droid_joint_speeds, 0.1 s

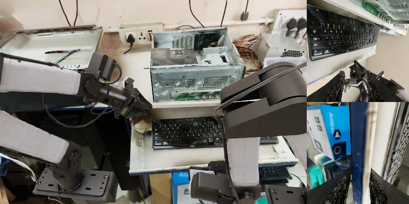R joints 89 124 23 22 50 -15, 136 -99 -96, 77 11 -62, 62 10 78, 28. L joints -17 68 27 -13 39 -48, 223 128 82, 25 -74 -63, 17 -60 78, 33. Camera -250 2 549, 73 15 -67, 13 -99 -8

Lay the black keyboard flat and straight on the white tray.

[0.01, -0.01, 0.01, -0.03, 0.00, 0.01, 1.00, 0.59, -0.03, 0.07, -0.58, 0.34, 0.68, 0.56]
